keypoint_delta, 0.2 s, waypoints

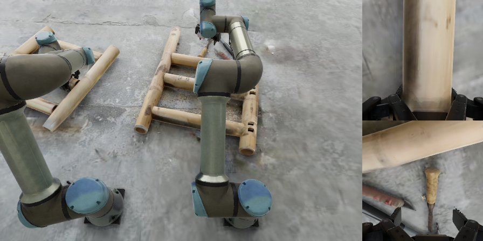R 179 842 1073, 14 95 27, -89 0 46, 87. L -567 919 773, 0 100 -1, 36 1 93, 71. Camera 952, 2 85 52, 100 -2 0

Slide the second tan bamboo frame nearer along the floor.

R499501500506499498498499502 L518497496486499466515501540
